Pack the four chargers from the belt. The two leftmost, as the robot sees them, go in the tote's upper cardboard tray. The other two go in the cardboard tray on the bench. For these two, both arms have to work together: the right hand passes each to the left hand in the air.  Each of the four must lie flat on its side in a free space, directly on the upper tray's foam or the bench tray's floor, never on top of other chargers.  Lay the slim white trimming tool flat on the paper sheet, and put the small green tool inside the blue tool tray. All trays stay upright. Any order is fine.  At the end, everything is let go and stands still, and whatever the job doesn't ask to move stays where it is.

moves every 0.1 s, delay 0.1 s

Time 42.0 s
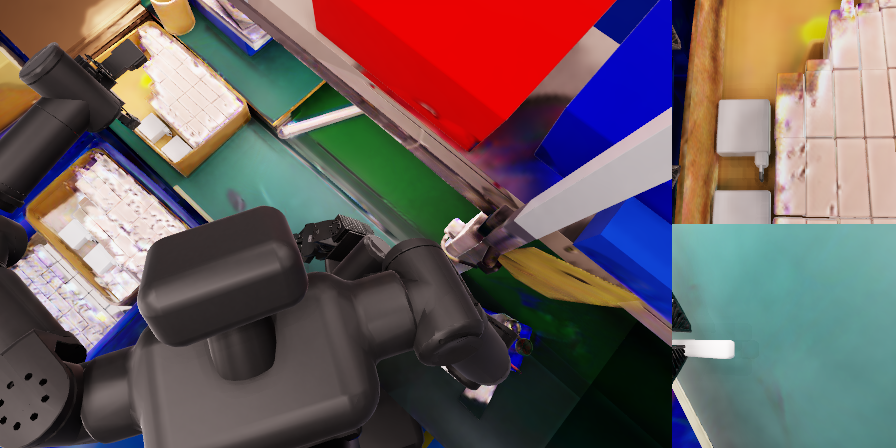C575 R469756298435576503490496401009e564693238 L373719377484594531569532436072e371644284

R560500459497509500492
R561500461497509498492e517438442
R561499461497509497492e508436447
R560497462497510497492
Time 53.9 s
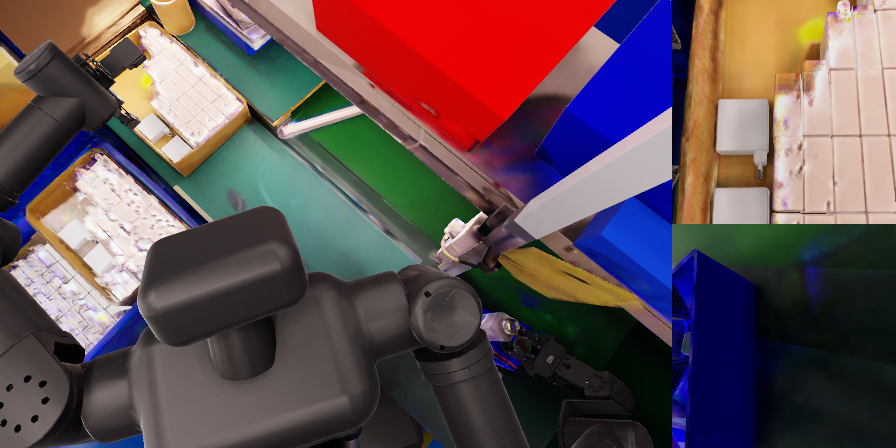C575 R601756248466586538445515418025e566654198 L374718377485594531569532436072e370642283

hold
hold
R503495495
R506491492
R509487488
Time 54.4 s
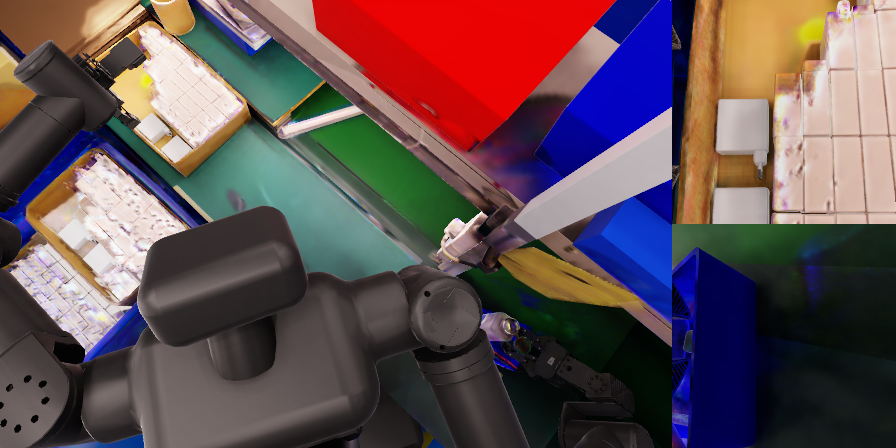C575 R602755247466586538445515418025e566653198 L374718377485594531569532436072e370642283

R511485488500499498500
R514482484500498494500e505477495
R517478481500497491500e502470493
R514479480498496492500
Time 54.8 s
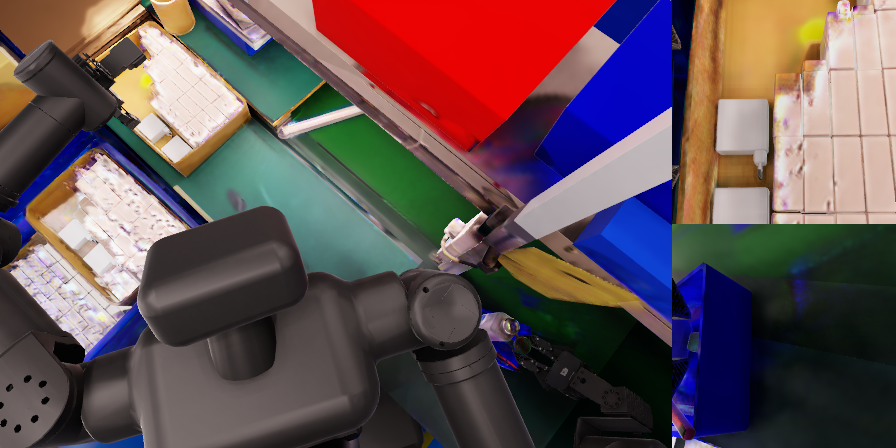C575 R607748241471588538448519417025e567647196 L374718377485594531569532436072e370642283

R511483485499498492500
R506491493500499495500
R502496498e502491500
R500499501e505493502
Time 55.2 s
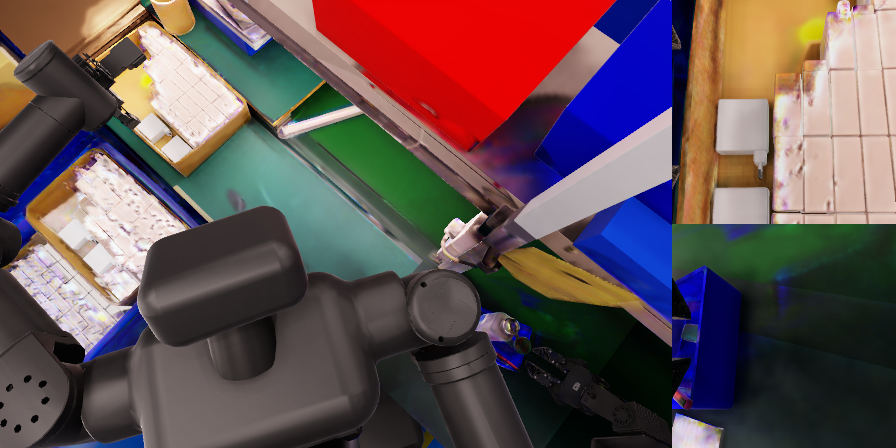C575 R611744237477590538451523416025e566641194 L374718377485594531569532436072e370642283

hold
hold
hold
hold
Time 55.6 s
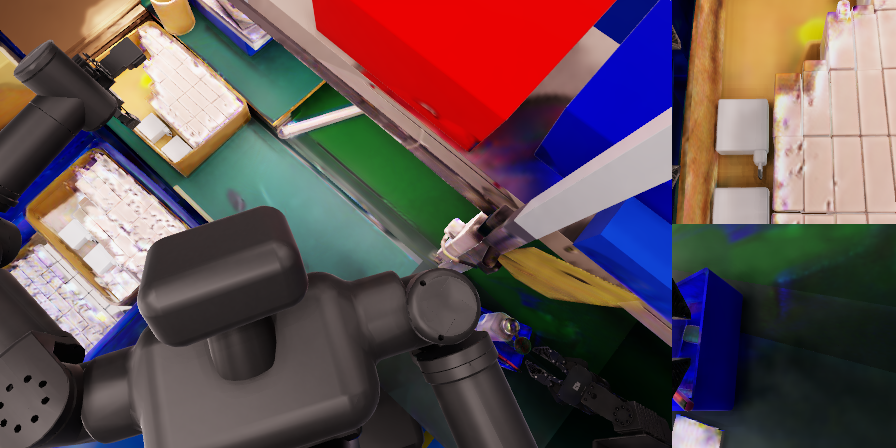C575 R610744237477590537451522416025e566640194 L374718377485594531569532436072e370642283

hold
hold
hold
hold
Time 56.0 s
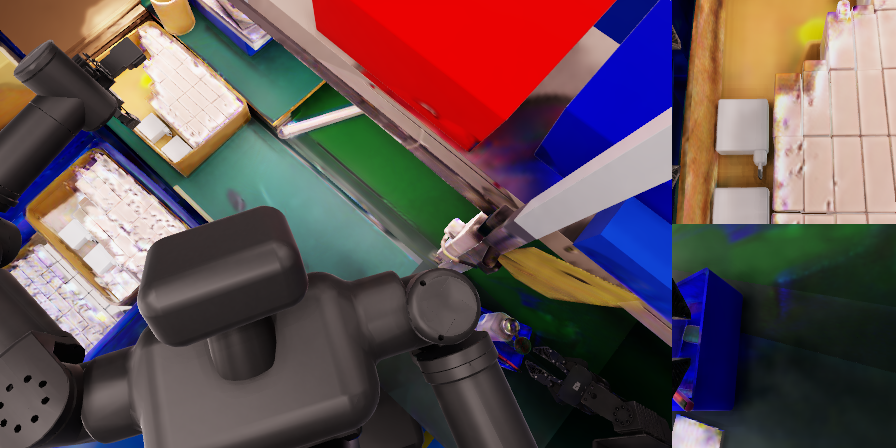C575 R610744237477590537451522416025e566640194 L374718377485594531569532436072e370642283

hold
hold
hold
hold
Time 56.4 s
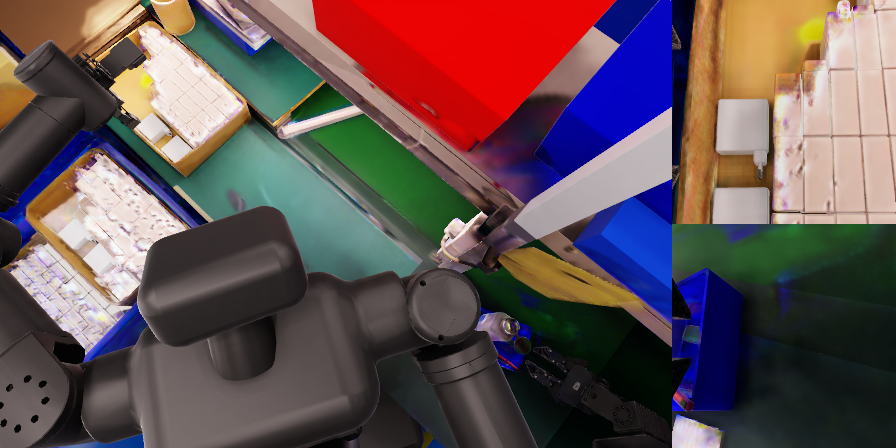C575 R610744237477590537451522416025e566640194 L374718377485594531569532436072e370642283

hold
hold
hold
hold
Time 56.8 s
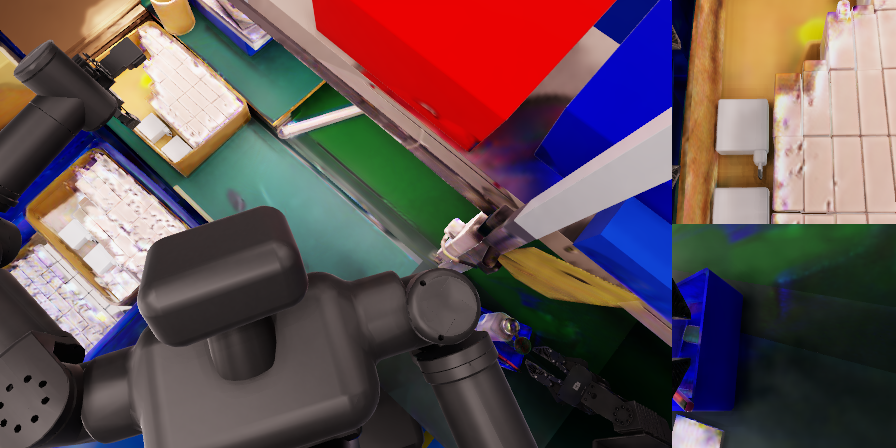C575 R610744237477590537451522416025e566640194 L374718377485594531569532436072e370642283

done
